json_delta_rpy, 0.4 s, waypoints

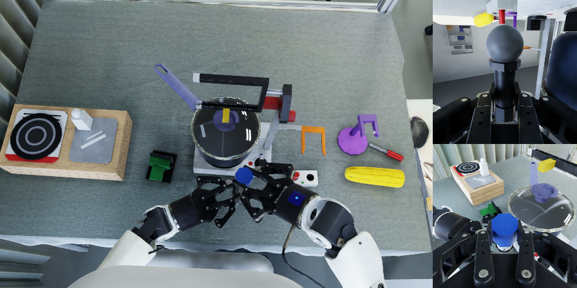R 335 -87 232, 51 71 -49, 81 -59 -1, 37. L 331 -85 146, 43 -90 7, 90 44 0, 26. Camera 122 -36 988, 36 1 -93, 4 -100 0

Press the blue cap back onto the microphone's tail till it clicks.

{"right": {"position": {"x": -1.4, "y": -1.8, "z": -10.4}, "rotation": {"roll": 0.0, "pitch": 0.1, "yaw": 0.0}, "grip": 0.00}, "left": {"position": {"x": -0.1, "y": 0.0, "z": -0.2}, "grip": 0.00}}
